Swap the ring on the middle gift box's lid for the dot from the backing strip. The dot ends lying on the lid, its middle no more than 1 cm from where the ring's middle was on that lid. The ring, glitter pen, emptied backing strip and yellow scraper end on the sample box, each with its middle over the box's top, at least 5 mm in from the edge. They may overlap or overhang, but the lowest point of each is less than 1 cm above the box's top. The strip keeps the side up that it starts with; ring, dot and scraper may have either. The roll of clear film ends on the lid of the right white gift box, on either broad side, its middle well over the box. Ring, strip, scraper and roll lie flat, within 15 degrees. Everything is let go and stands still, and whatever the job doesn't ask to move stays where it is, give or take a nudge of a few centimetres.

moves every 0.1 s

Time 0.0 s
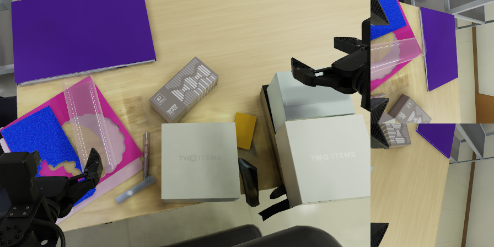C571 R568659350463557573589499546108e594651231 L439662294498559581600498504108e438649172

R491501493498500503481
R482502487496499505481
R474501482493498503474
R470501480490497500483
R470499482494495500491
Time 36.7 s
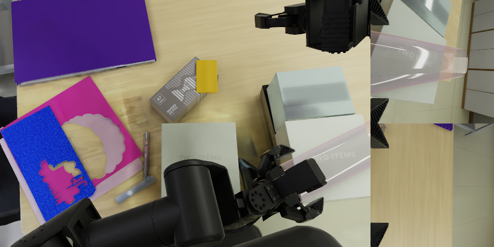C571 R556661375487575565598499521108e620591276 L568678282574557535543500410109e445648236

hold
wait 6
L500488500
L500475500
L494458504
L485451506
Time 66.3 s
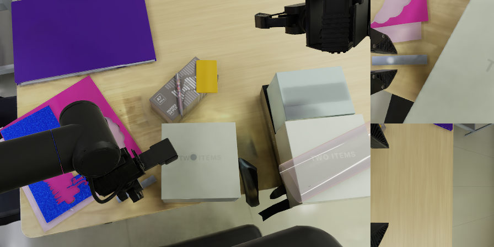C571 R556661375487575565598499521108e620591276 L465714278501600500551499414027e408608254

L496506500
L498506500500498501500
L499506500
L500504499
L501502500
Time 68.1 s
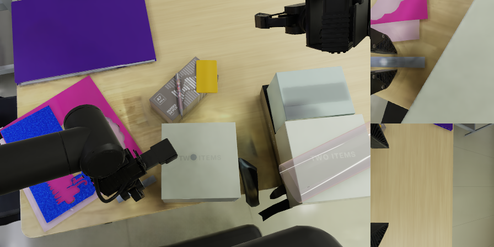C571 R556661375487575565598499521108e620591276 L465720278500600499553499415027e410610255

L501504500
L501503500
L500504499e501497502
L499504500e501497502
L499503501
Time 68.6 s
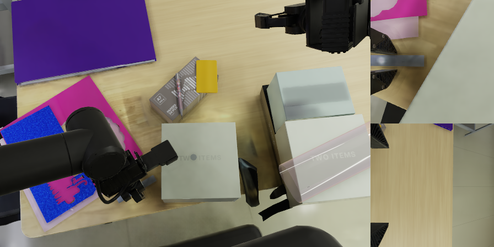C571 R556661375487575565598499521108e620591276 L465722278501600499553499415027e411610256

L500502501
L500503501
L500500500
hold
L500499500
hold
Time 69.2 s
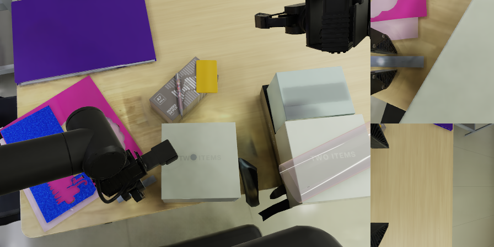C571 R556661375487575565598499521108e620591276 L465722278500600499553499415028e411610256

L500500499
hold
L500500500500500500483
L500500500500500500483
L500501500500500500487
L500501499499500500494
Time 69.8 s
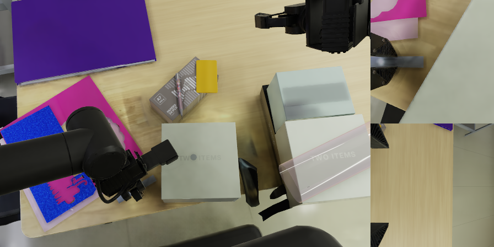C571 R556661375487575565598499521108e620591276 L465722278500600499553499415017e411610256

L500501499499500500494
L500501499500500500494
L500496499500500500504
L500492499
L500485501
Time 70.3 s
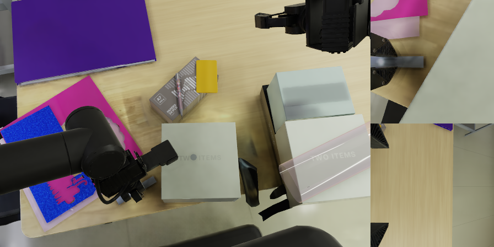C571 R556661375487575565598499521108e620591276 L465720277500600498553498415017e410609256

L500481503
L500487503
L499495503
hold
hold
L499488504500497499500
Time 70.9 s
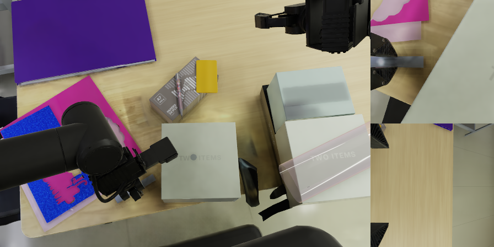C571 R556661375487575565598499521108e620591276 L465716278501600498554498416017e409607256

L499478507500494499500
L499465519502489499500
L500457525502486498500
L502459536503484497500
L504465541503483497500
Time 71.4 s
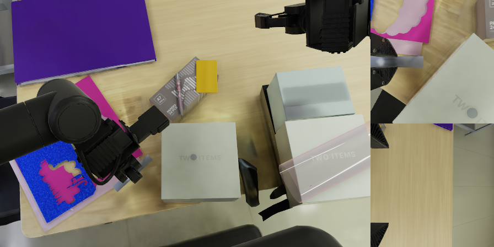C571 R556661375487575565598499521108e620591276 L466699287505600500571496430018e406599256

L506475541502484498500
L508481539502487498500
L509485535502488498500
L508485534502488499500
L509486535502488499500
